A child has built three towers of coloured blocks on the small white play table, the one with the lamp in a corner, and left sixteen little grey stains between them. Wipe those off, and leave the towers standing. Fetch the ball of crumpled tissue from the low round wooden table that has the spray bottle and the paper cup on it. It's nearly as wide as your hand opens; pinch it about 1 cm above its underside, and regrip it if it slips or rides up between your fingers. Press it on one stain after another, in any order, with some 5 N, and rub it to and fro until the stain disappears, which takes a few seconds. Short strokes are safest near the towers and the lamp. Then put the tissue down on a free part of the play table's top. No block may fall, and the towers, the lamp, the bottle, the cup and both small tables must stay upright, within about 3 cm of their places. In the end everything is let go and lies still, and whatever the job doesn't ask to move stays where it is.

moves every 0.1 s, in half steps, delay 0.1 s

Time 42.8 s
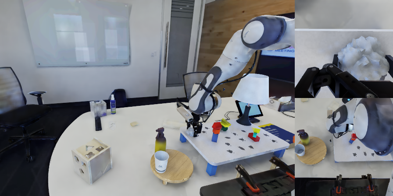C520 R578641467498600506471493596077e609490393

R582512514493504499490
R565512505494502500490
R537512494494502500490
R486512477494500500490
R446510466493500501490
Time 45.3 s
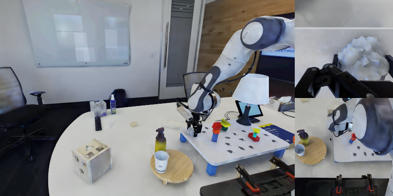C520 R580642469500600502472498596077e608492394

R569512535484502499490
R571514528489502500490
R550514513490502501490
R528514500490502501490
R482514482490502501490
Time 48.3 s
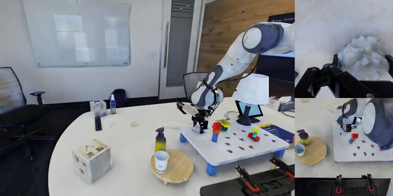C520 R591642476501600498473502596077e613494397

R418508455492502500490
R418506455492502500490
R436508459492504500490
R465508468492504500490
R515510484492506500490
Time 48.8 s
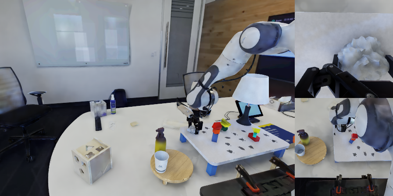C520 R581642473500600498471502596077e609494396

R555508498492506500490
R583508507492506500490
R583508507493504499490
R564508498492502500490
R537506489492502500490
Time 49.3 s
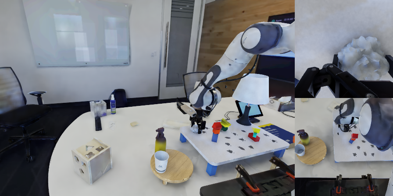C520 R590642476500600498473502596077e612495397

R528508491499502501490
R530508498503502503490
R542508503507500504490
R554506503511500506490
R572506504507502504490
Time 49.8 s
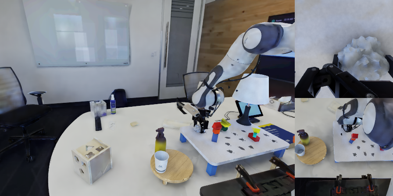C520 R593642479499600502472498596077e615495398

R585504502
R571504494
R549502487
R508502475
R477502469
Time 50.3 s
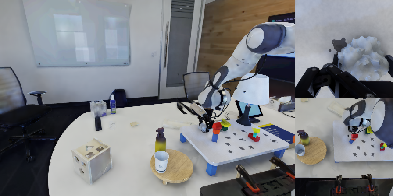C520 R603642482499600505473495596077e619494399

R462502465
R453500462
R452500461
R456500462
R463500463
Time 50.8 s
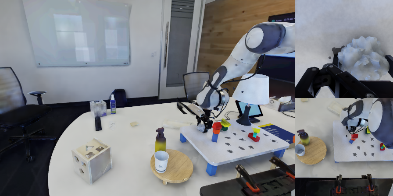C520 R599642481499600505471495596077e617494398

R469500466
R472498466497506503490
R472498466497506503490
R476498468497506503490
R479498468496506501490
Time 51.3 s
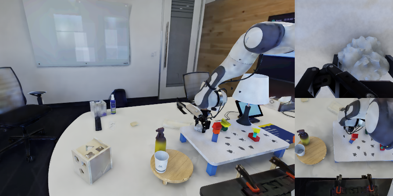C520 R595642479498600505471495596077e615494398

R481498470496506501490
R486496472496506501490
R489496472496506501490
R500500500500500500490
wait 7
R494500486499502501490
R489500475497504500490
R517502483
R545502491
R575502501
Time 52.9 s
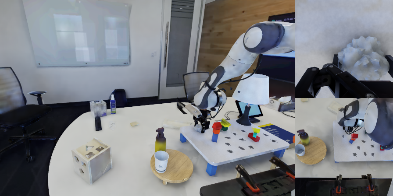C520 R594642479498600505471495596077e615494398

R578500501
R564500495
R538500490
R487502476
R446502466
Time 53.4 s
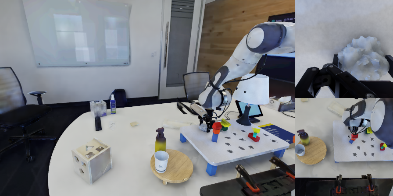C520 R604642481499600505472495596077e618494399

R416502457
R416504457
R438504461
R466504469497506503490
R518502484497506503490
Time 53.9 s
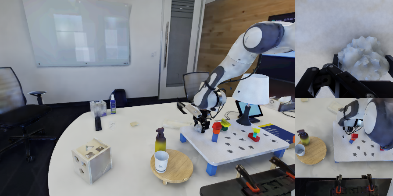C520 R592642478499600505470495595077e615494398

R555502496497506503490
R583502504496506501490
R583500504
R561502498
R534502491
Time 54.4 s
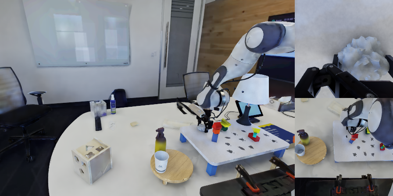C520 R603641481499600505472495596077e617494398

R482502476
R443504466
R415504458
R415504458
R436504462
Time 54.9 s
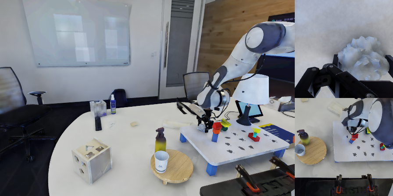C520 R597642480499600505470495595077e617494398

R466504469496506501490
R518504484496506501490
R557504497497506500490
R583506507497506500490
R581506507
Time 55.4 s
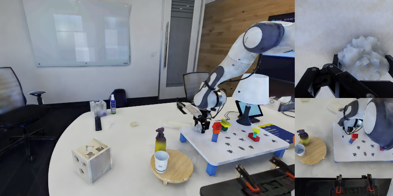C520 R596642479499600505472495596077e615494398

R561504501
R534504494
R535504487487500499490
R547504481477500497490
R566506490477500497490
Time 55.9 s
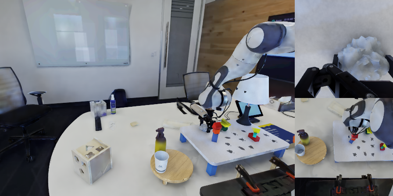C520 R604642481500600504472496596077e619494399

R581506501483500497490
R561508504489500500490
R537510500492502500490
R484510485493502501490
R443510472493500501490
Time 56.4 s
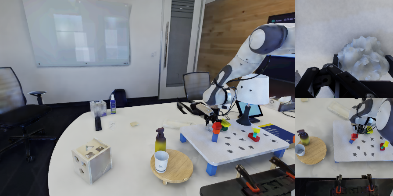C520 R615642482501600498472502596077e622494400

R414510462493500501490
R414510459493502501490
R432510464493504501490
R459508468493504501490
R510508479493504501490
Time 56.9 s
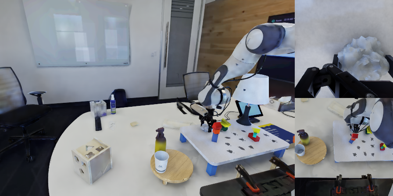C520 R604642480501600498471502596077e619495399

R549508490493506501490
R579510500493506501490
R581508501493504501490
R562510497493502501490
R534510491493502501490
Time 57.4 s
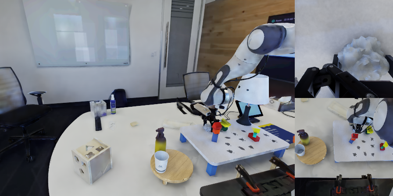C520 R612642482501600498472502596077e621495400

R482510479493502501490
R440510469493502501490
R412510461493502501490
R412510458493502501490
R432510461493502501490
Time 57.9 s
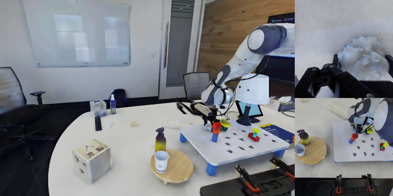C520 R608642481501600498471502596077e621495400

R459508465493504501490
R511508477492506500490
R549508490493506501490
R579508500493506501490
R581508501493504501490
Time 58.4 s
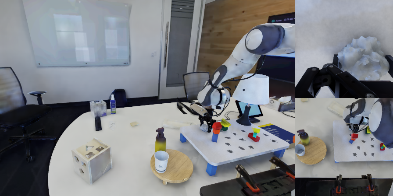C520 R606642481501600498471502596077e618495399

R564508495492504500490
R535508490492502500490
R483510477493502501490
R443510469493500501490
R415510461493502501490
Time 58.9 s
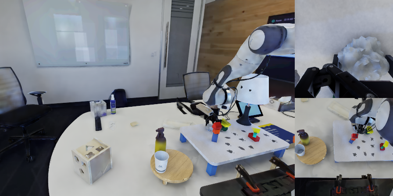C520 R615642482501600498472502596077e622495400

R415508458493502501490
R432508461493504501490
R459506465493504501490
R511508477493504501490
R551508488493506501490
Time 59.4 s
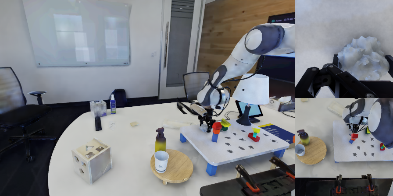C520 R604642480501600498470502595077e618495399

R579508500493506501490
R582508500493504501490
R564508495492504500490
R534508489493502501490
R514508466494502503490
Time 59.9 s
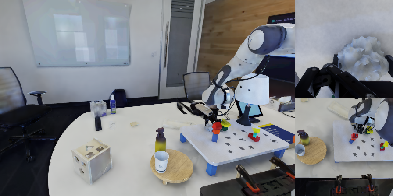C520 R615642482501600498472502596077e622495400

R508510446497500503490
R519510429500496503490
R531508412500490503490
R542506395496492504490
R548504387493496501490
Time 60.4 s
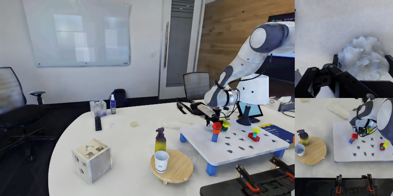C520 R617642479501600503469497595077e624492399

R550504384492498503490
R548502387492498503490
R548500389492500503490
R545498392492500503490
R542498392489500503490
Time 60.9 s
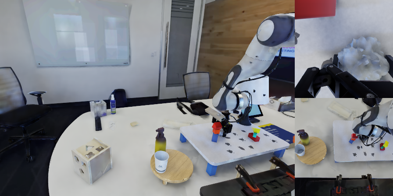C520 R626642468501600503468498595077e627487396

R543498391487500501490
R542496395486500500490
R541496397486500500490
R552494414489500500490
R566494430490500501490
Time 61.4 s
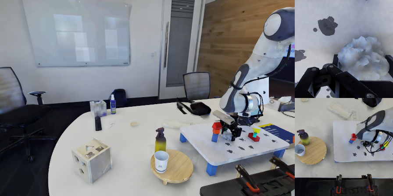C520 R634642455501600498469502595077e631483393

R554494446493500501490
R535496459493500501490
R514496466
R481496473
R465496476
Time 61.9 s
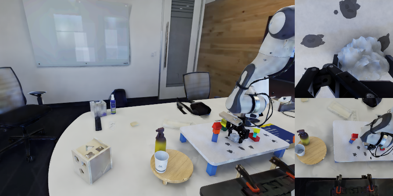C520 R641642452501600497469504595077e634481392

R452498478
R443498478
R442498479
R448498479
R455498478
